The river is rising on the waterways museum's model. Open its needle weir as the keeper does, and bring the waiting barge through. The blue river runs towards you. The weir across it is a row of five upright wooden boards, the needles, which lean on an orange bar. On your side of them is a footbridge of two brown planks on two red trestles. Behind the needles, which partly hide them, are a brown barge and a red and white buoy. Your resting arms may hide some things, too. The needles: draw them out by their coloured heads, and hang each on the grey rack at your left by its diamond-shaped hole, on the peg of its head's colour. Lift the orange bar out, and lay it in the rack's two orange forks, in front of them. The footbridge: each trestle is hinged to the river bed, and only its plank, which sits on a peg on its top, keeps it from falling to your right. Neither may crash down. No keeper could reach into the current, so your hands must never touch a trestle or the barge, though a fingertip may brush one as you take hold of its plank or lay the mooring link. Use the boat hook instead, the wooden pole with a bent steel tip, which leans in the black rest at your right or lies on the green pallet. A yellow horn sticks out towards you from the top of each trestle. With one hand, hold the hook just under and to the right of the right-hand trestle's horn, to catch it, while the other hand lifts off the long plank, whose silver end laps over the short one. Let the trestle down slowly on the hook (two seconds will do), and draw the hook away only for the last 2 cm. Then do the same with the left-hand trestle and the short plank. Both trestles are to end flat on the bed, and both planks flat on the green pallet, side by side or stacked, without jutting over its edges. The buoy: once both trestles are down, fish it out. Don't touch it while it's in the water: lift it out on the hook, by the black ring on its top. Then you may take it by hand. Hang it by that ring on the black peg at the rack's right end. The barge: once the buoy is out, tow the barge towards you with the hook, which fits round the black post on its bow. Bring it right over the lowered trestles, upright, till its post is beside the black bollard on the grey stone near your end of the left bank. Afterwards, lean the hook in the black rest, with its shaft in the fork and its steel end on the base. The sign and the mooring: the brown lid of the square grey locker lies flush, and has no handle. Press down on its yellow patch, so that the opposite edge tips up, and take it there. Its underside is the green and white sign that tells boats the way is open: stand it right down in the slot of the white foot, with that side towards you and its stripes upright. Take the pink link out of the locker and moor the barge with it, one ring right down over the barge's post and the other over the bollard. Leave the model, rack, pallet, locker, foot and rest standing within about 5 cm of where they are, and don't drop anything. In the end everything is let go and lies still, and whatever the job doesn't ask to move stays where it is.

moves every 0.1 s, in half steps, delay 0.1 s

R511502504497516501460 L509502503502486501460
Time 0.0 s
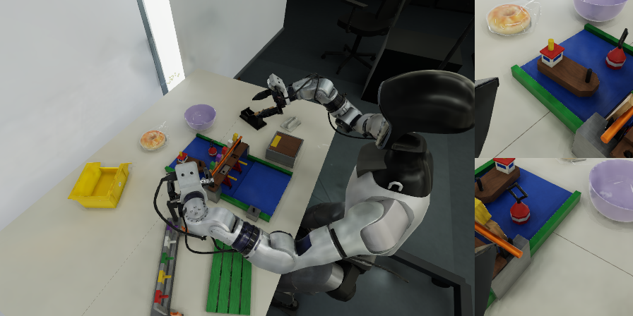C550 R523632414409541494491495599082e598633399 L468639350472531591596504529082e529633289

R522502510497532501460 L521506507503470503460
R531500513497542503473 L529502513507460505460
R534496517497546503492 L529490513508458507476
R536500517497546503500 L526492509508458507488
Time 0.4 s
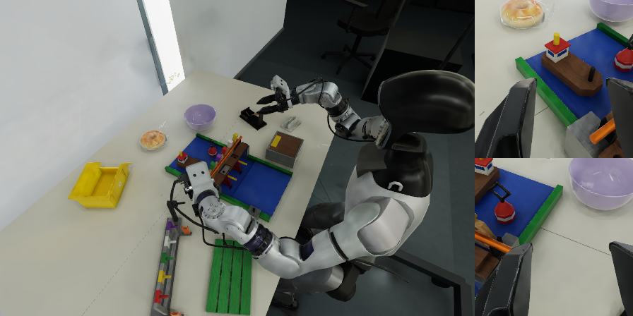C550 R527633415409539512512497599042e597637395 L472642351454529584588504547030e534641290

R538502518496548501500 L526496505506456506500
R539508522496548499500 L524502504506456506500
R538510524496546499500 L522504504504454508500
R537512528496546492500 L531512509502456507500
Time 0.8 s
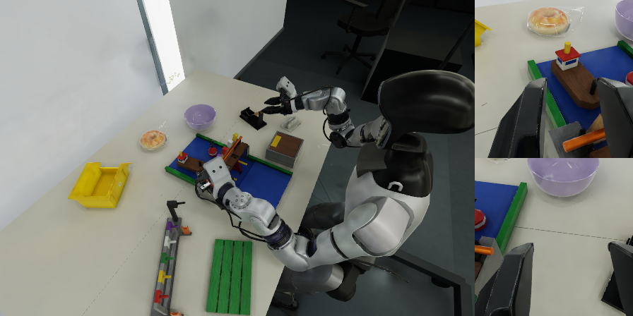C550 R531634416414539532535500594042e594642391 L476642353436524573576502565027e542648296

R537514528491544488500 L540518519502458507500
R524516511487528489500 L544524524502464507500
R510512497489512494500e501496504 L529514519500480506500e542514519
R506510500496510494500 L527510520500486506500
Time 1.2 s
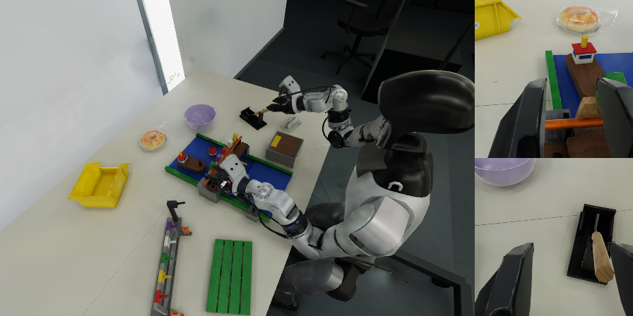C550 R537636422428545552559501581042e593642390 L482646354419521554556502583027e553654304

R501506498497506497500e497498501 L519506517501494504500e516506502
R497504497e497498501 L519506517e510504497
R500504500499502497500 L519510517499498502500
R499506497e498500499 L521514518e511504498
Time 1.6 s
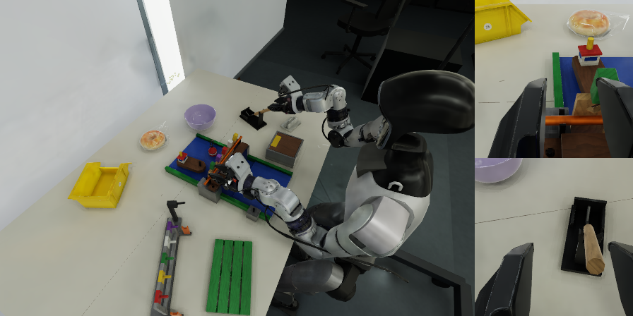C550 R538636422431546555563501578042e592642390 L482646354415519550551504586027e556655304

R498504495e498500499 L517510517e508502496
R499506496497502497500 L519510517502498501500
R498504495e496498501 L518510515e509502499
R499506497497502497500 L523512519502496501500
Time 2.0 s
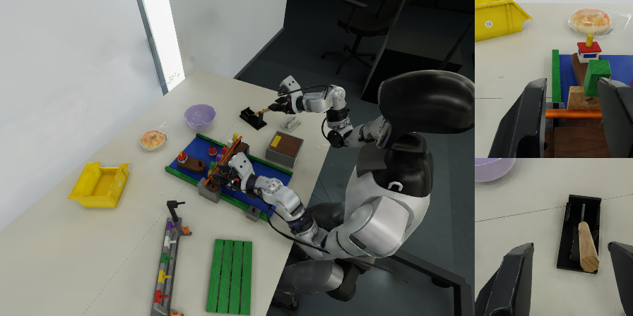C550 R538637423433547557565501576042e592642390 L484647355414518548549504587027e557655303

R499504497499502497500 L521510518
R502508501498506495500 L517510517
R504510501496510494500e506496506 L511506510
R507510505496512494500e511494510 L510506508
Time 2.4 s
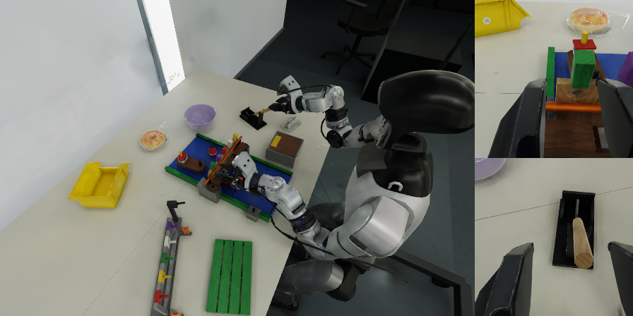C550 R539637424436549559568501573042e591642390 L486648357413518546547503588027e558656304

R505510504496512494500 L510504508
R502514501494510494500 L510504508
R504512501496508494500 L508504507
R498506495e512494508 L506504506
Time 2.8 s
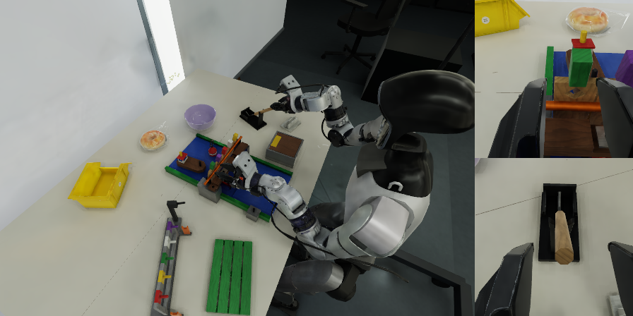C550 R541638426443552564575500566042e593641391 L486649357413518546548503588027e558656304

R494502494e516494510 L505502504
R494502494
R493506491
R496506494
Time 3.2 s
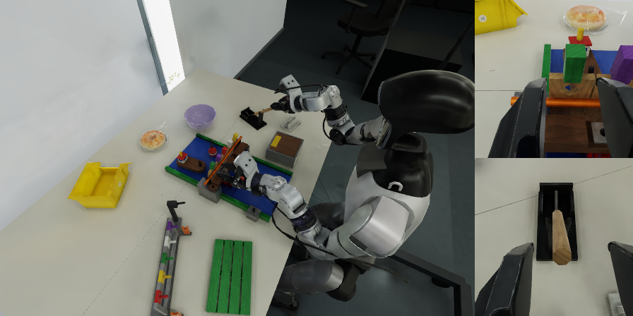C550 R541638426445553564576500565042e594640392 L487649358414518547548504588027e559656304

R498504495
R499504497
hold
hold
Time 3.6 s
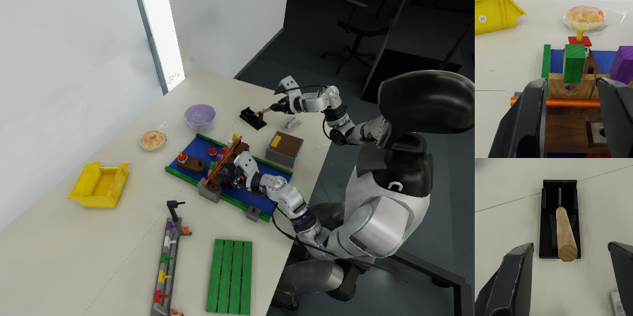C550 R541639425444553563575500566042e594640392 L487649358414518547548503588027e559656304

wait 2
Re500500500 Le497500497
L480506514
L462510529
L458512529
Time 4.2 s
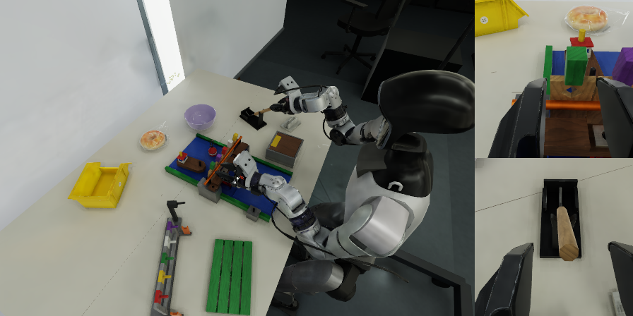C550 R540639425444554563575500566042e594641392 L485649359413518546548505588027e558655304

L465512520
L481506510
L490500505
L496496501503502499472
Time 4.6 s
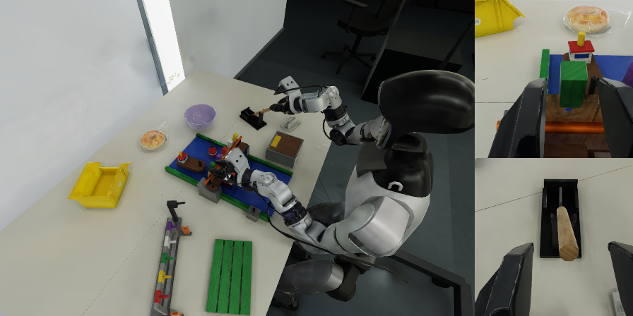C550 R540639425444554563575500566042e594641392 L480651362413519546548505588027e554654307

L497494501504502501472
L497494501504500501485
L496494501502500501488
L496496501502500501488
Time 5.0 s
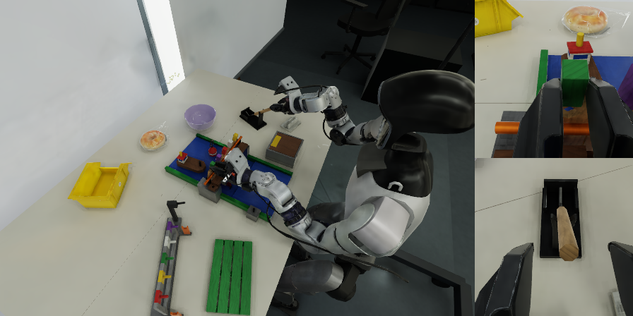C550 R540639425444554563575500566042e594641392 L480651363414518547548504587012e554654307

L497496501500500500488
L500472500
L500448500
L499406497
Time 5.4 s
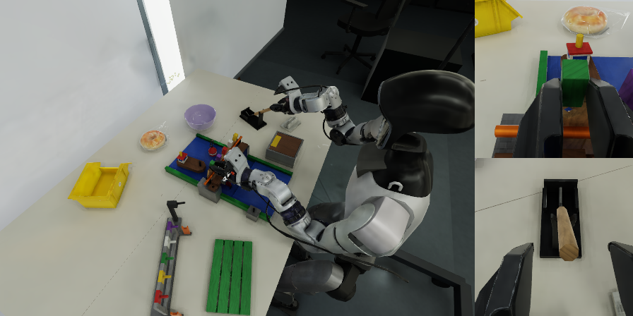C550 R540639425444554563575500566042e594641392 L480648363414518547549504587012e553652308

L499388496
L489414471498494495490
L478452443495488490490
L471480432496486488490
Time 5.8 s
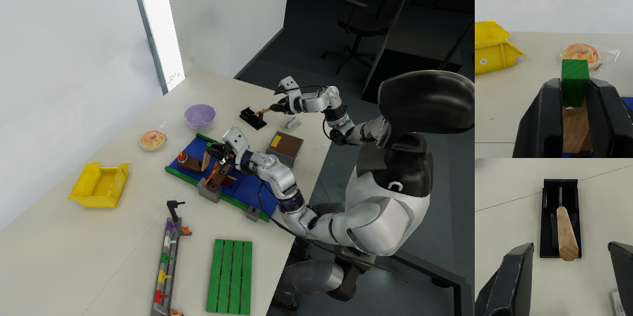C550 R540639425444554563575500566042e594641392 L479630361413516547548503588012e546647314

L471494426495486490490
L474512423495486490490
L475518421497484490490
L484516443499488491490
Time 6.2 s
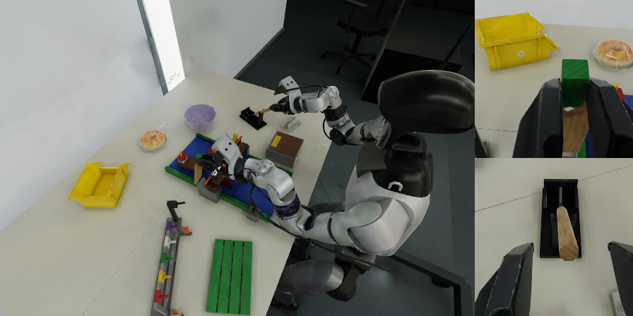C550 R540639425444554563575500566042e594641392 L474628348410522538539502592012e542645313

L491518442498488495490
L495522430497486497490
L495524418499482497490
L499516442499486497490
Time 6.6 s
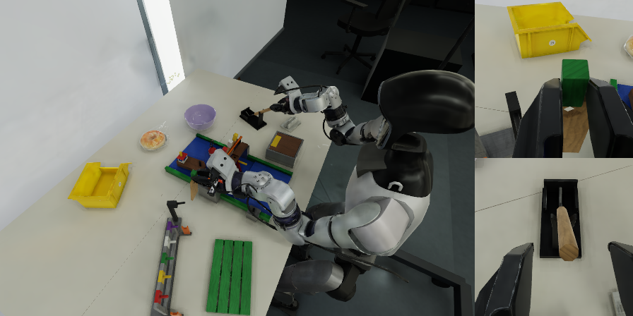C550 R540639425444554563575500566042e594641392 L472632334407525528529502596012e543647308

L501514443498486499490
L505518432498484499490
L505524415498482499490
L504516440498486499490e509512463
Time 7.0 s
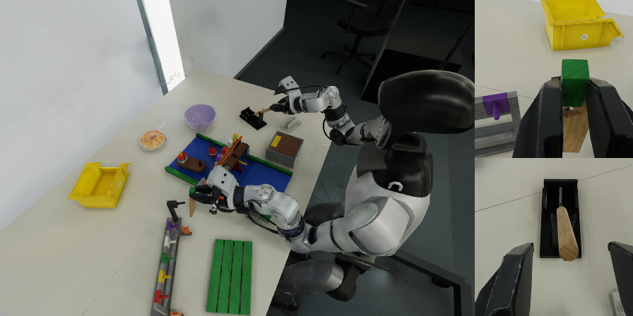C550 R540639425444554563575500566042e594641392 L472635322405525519520502598012e545650303

L504514442498486499490
L506516436501486498490
L506522417499482497490
L503514437498486499490
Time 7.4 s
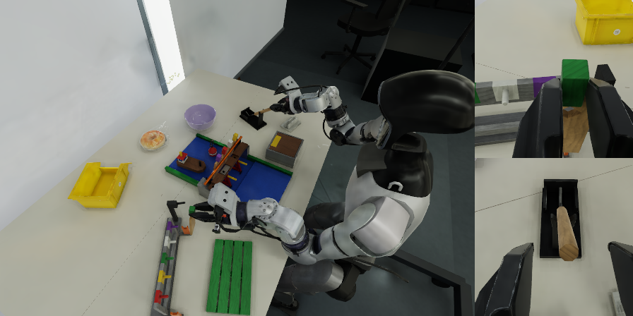C550 R540639425444554563575500566042e594641392 L473637310404526510511502599012e547652298

L503516439498486499490
L501518437500484500490
L500520428498482499490
L499516438500484500490e517504459
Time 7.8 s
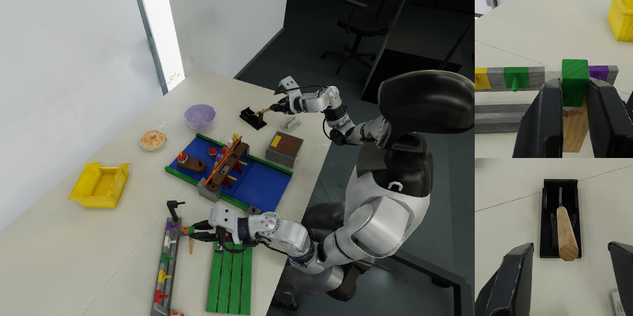C550 R540639425444554563575500566042e594641392 L474640301403526503503502600012e550654293

L498510457498490499490e510502465
L489514477501496492490
L479516486501498485490
L478520484498498482490
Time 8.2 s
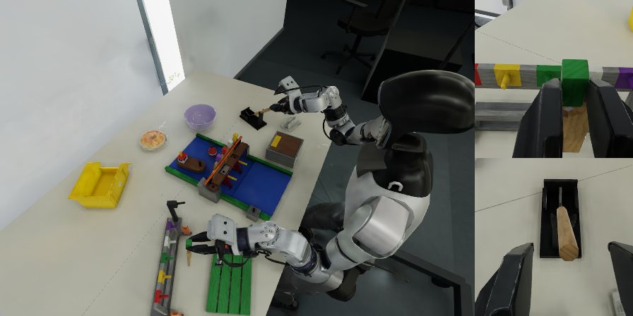C550 R540639425444554563575500566042e594641392 L472641295403526498498502600012e551654289

L482524485497498484490
L486522486497498484490
L485518488498498487490
L485516488498498487490e484488486
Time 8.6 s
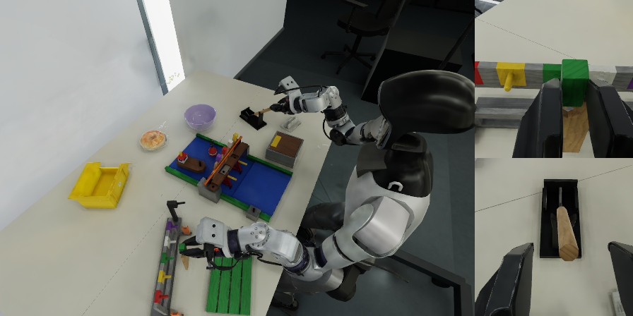C550 R540639425444554563575500566042e594641392 L469643293406533497498502600012e546651290

L487518489498500487490e488488481
L490512492499500491490
L495508496
L498506495
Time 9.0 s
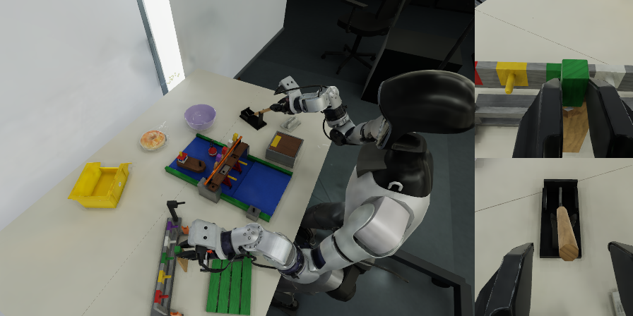C550 R540639425444554563575500566042e594641392 L467645292408539497498503600012e544650288

L499502496
L499502496
L499502496
L501504496
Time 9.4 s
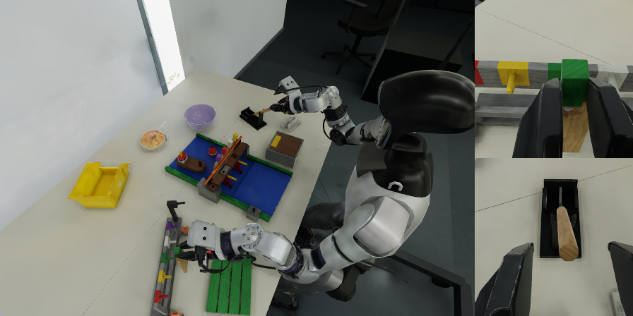C550 R540639425444554563575500566042e594641392 L467645292408539497497503600012e544649288

L501502496
hold
hold
hold
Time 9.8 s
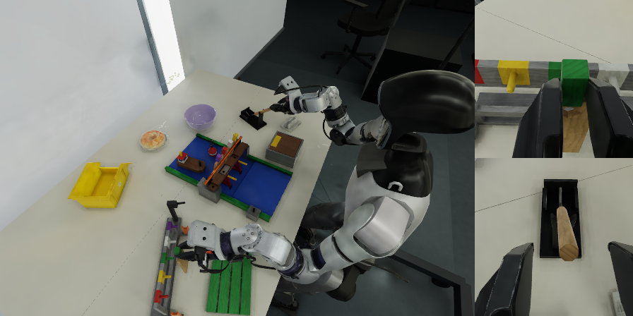C550 R540639425444554563575500566042e594641392 L467645292408539497498503600012e544649288

hold
L491506497
L484510498
L479510499498500499490
L485508501
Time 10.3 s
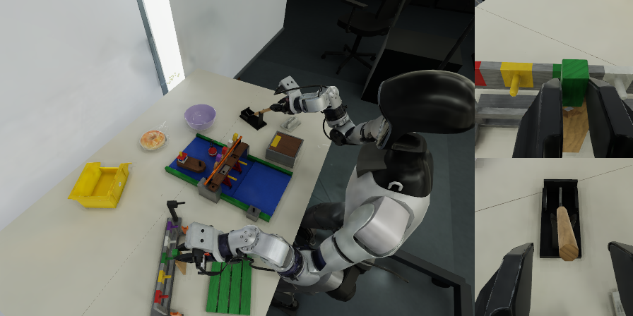C550 R540639425444554563575500566042e594641392 L466646291408539497497503600012e544649287

L492504499
hold
L491498501
L487500500
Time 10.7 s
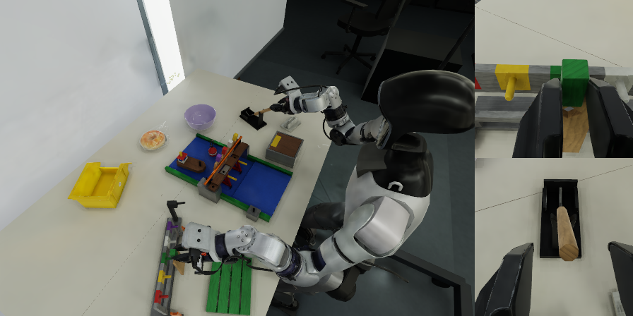C550 R540639425444554563575500566042e594641392 L465647291408540496498504600012e543649286

L487500500
L485498501
L482496502
L485496501e493492489
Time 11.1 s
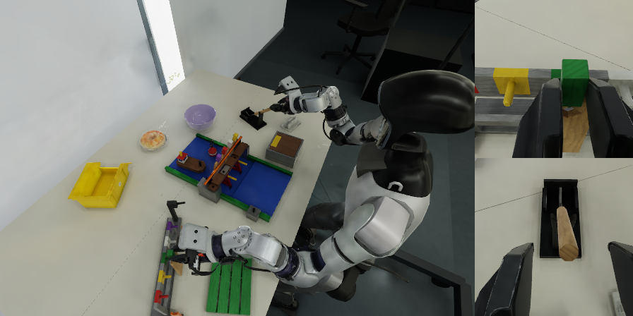C550 R540639425444554563575500566042e594641392 L462648291409540496498504600012e543648285

L491496501e495494490
L497496503
L499500504
hold
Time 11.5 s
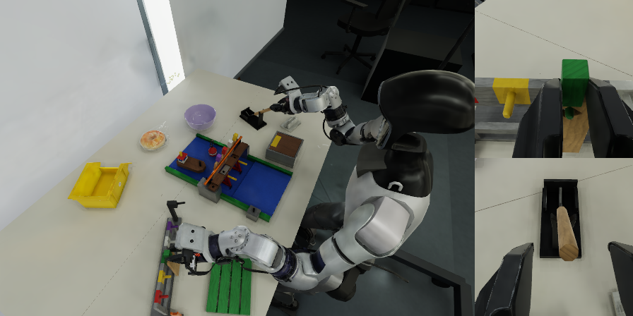C550 R540639425444554563575500566042e594641392 L461648291408540496497504600012e542647284

hold
hold
hold
L494502500
L485506499
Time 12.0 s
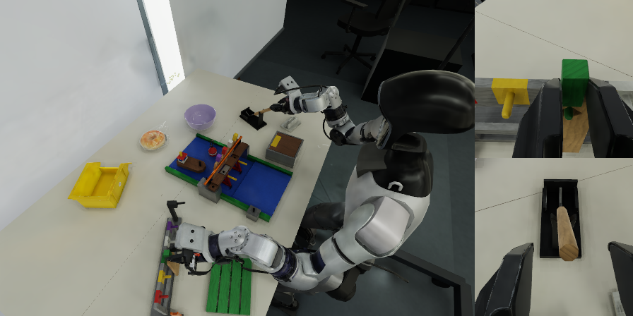C550 R540639425444554563575500566042e594641392 L461648291408540496497504600012e542647284

L487504500500500500515
L491500501500500500515
L497496501500500500512
L498496499
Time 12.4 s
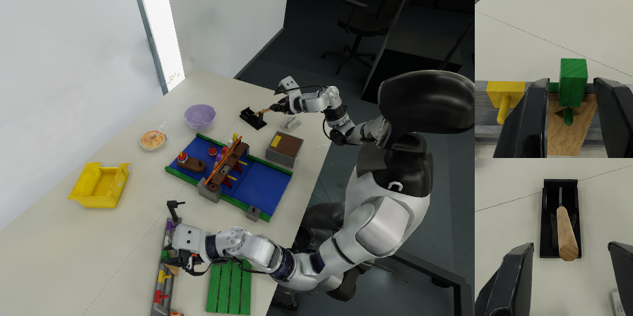C550 R540639425444554563575500566042e594641392 L460649291409540496498504600025e541647284

hold
L498496499
hold
L527494501
L556490505
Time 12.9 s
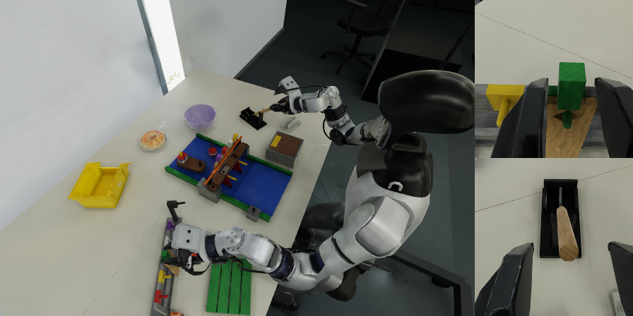C550 R540639425444554563575500566042e594641392 L460648291409540496498504600025e542648285

L566488530501506504500
L559492555502514507500
L545496558502516507500
L537498570502520507500
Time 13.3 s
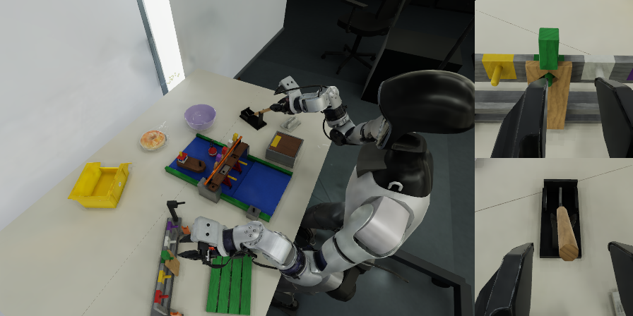C550 R540639425444554563575500566042e594641392 L470646297407537500502503600025e546651287

L534502578502522507500
L533504586502524507500e523512502
L533502586504522508500e521510501
L534502591504524508500
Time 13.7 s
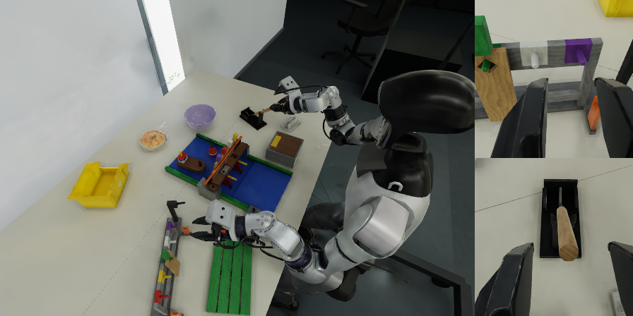C550 R540639425444554563575500566042e594641392 L474646309406533510512503599025e550653289

L535502591506524508500
L534504589504522508500
L533506586504520508500
L533506586502518505500
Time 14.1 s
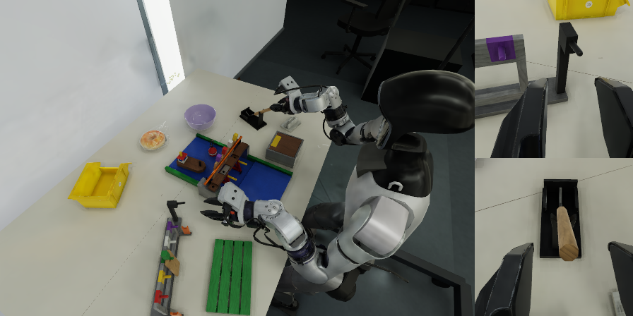C550 R540639425444554563575500566042e594641392 L479645324407528524526502597025e552654290

L531512585502516505500
L530512587503516503500
L529510587502514505500
L528510588502514505500
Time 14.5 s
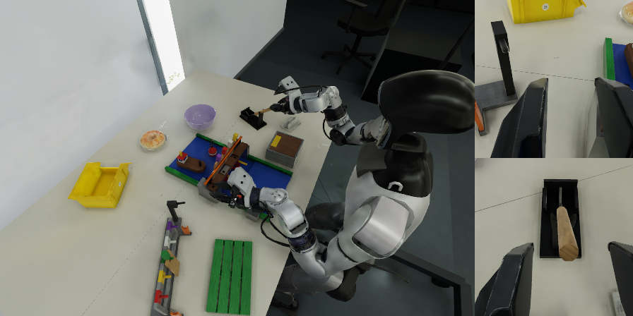C550 R540639425444554563575500566042e594641392 L484647339409524533535502594025e554655294

L529510587502514505500
L526510582502514505500
L520506558501510503500
L519506549501508503500
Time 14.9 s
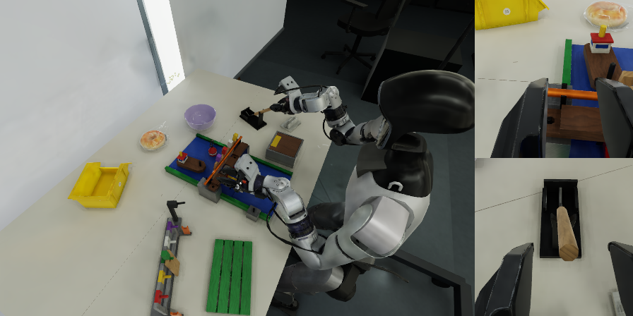C550 R540639425444554563575500566042e594641392 L487648353411521540542503591025e553655298

L518504545502508501500
L516504544504508501500
L514502537504506501500
L513502530
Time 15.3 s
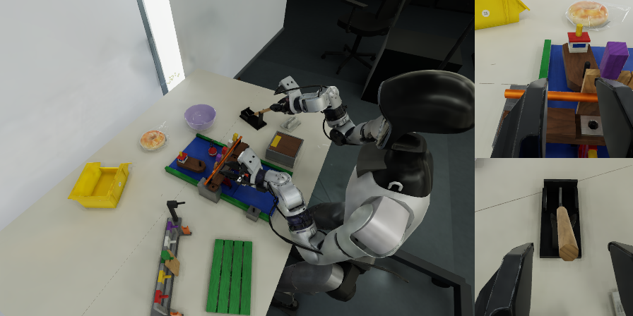C550 R540639425444554563575500566042e594641392 L489649359412520543545504589025e553654301

L513500528502504501500
L510498525502504501500
L511498523502504501500
L511498523504504501500
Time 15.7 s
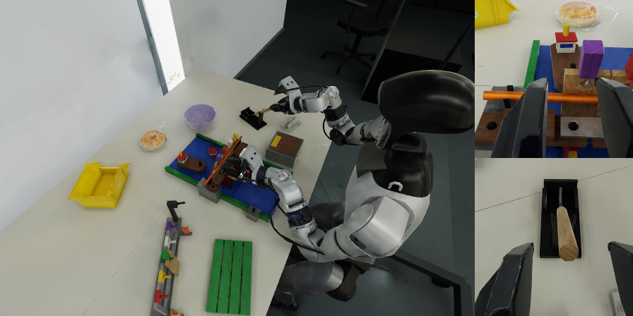C550 R540639425444554563575500566042e594641392 L491649363413520545547504588025e553654303

L511498523
L508498518
L508496513
L506496508
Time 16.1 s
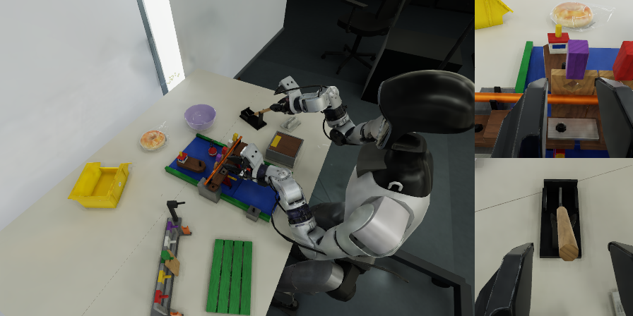C550 R540639425444554563575500566042e594641392 L491650365413519546547504588025e553654304

L506496506
L506496506
L506496506
L505498504
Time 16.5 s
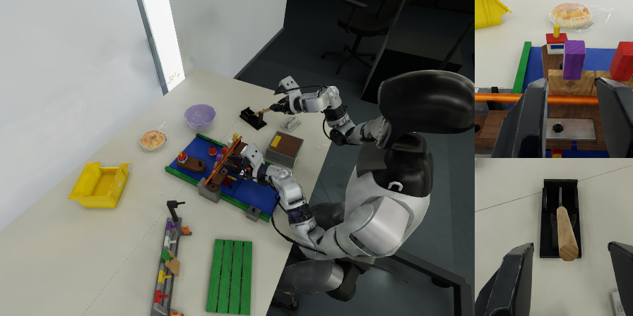C550 R540639425444554563575500566042e594641392 L492650366413519546548504588025e554654304

L503498503
hold
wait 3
L485502507
L469506515
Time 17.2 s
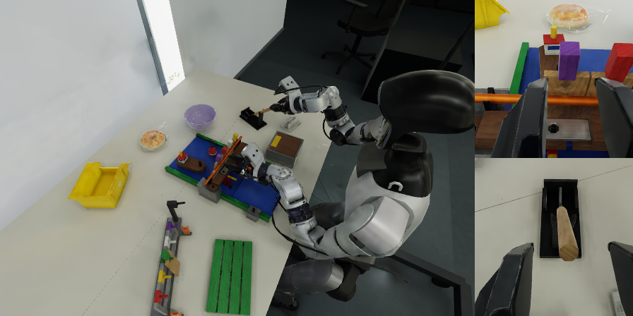C550 R540639425444554563575500566042e594641392 L492649367414518547548503588025e553654305

L462508518
L466510513
L473508510
L476506508
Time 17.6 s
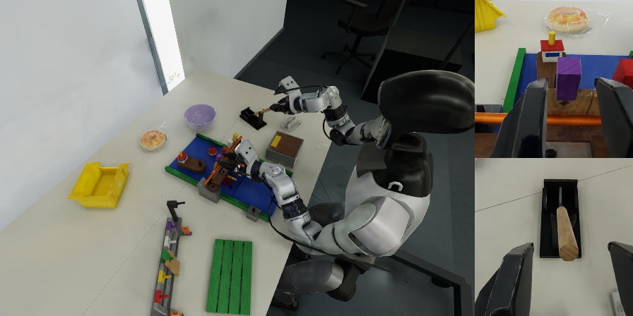C550 R540639425444554563575500566042e594641392 L487650370414518547548503587025e551652307

L483502505
L491500501
L496500499500500500474
L496498499499500502474
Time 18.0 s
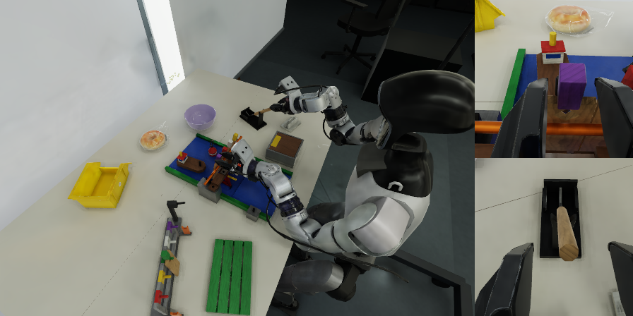C550 R540639425444554563575500566042e594641392 L485651371414519547548503588020e550651308

L496498499499500502486
L496498499500500500488
L496498499500500500488
L496498499500500500488
L498474499
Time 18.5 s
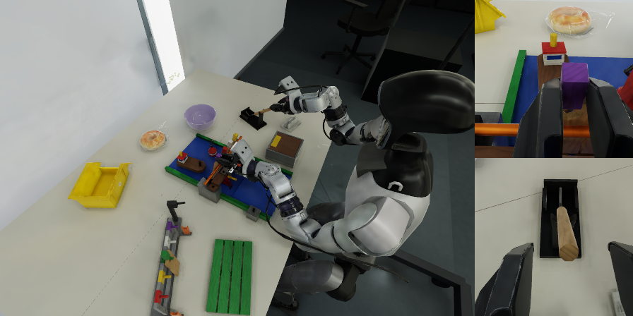C550 R540639425444554563575500566042e594641392 L484651370414518547548503587012e549651308

L500450500
L501408498
L501386496
L483400464499494496490
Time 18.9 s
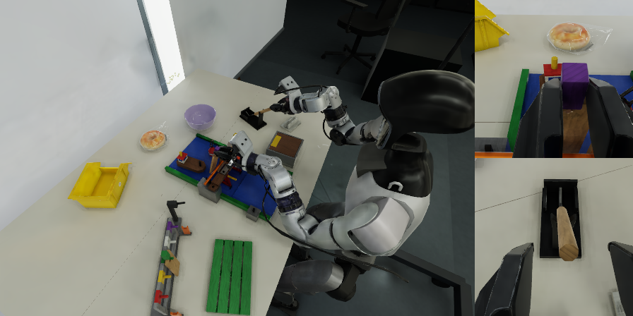C550 R540639425444554563575500566042e594641392 L484639371413517547548504588012e546649310

L465428430498486493490
L456470414497482490490
L457492417497482490490
L461506420498484493490
